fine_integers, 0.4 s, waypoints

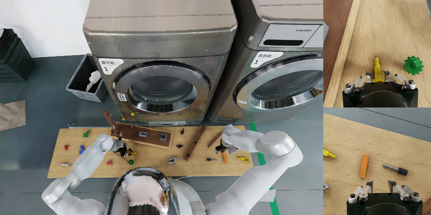R 374 -418 182, -6 0 -100, -26 97 2, 34. L 405 196 122, 1 -40 -92, -100 2 -2, 24. Camera 41 -41 1491, 47 1 -88, -3 -100 -2
37374,-41798,18178,4019,-30549,-158,3440,40474,19558,12185,19785,-20203,4350,2368

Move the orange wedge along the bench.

36215,-46257,16367,1150,-30732,63,3529,40504,19556,12186,19792,-20197,4333,2431
